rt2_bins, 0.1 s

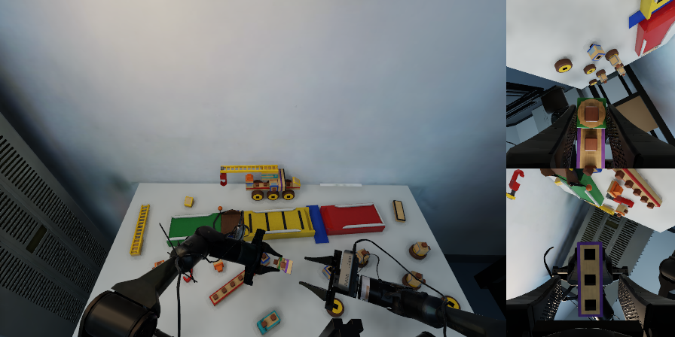R 168 -50 193, 35 92 -15, -86 26 -43, 56. L 201 30 178, 1 -84 -54, 86 -27 43, 30. Camera -112 80 872, 70 2 -72, 1 -100 -1

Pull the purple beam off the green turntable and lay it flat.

0 130 132 126 128 128 129 114 128 128 128 128 128 128 255
